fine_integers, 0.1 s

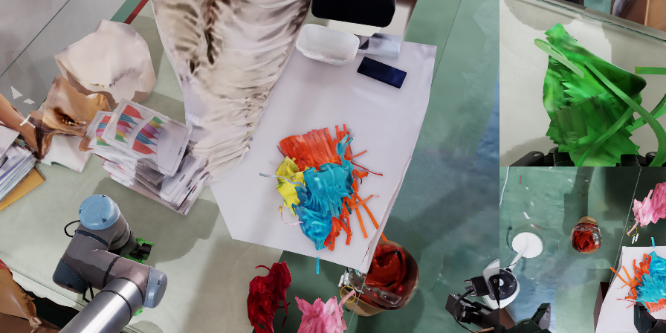R 373 -344 425, 50 -2 -87, 1 100 -1, 88. L 351 405 51, 0 0 -100, -18 98 0, 41. Camera 87 -8 1255, 45 14 -88, 30 -95 0
37298,-34362,42490,112,26227,-211,8758,35138,40499,5097,-2893,31241,7,4135

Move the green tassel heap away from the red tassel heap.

37300,-34362,42492,112,26227,-211,8760,36642,43598,10994,-2889,31234,7,168
